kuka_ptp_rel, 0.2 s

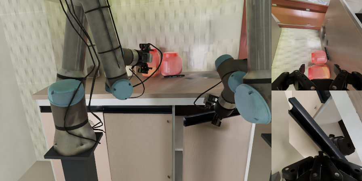R joints 98 -75 143 -12 89 -61, 295 -194 556, 54 10 -83, 80 -36 48, 0. L joints 23 -75 153 -243 -52 -99, 437 109 853, 86 -46 -21, -19 10 -98, 88. Camera -581 55 1019, 94 14 -31, 12 -99 -6

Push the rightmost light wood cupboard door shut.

R: PTP_REL {A1 7.20, A2 6.20, A3 -3.21, A4 -9.38, A5 10.42, A6 -3.09}
R: GRIP(0.2)
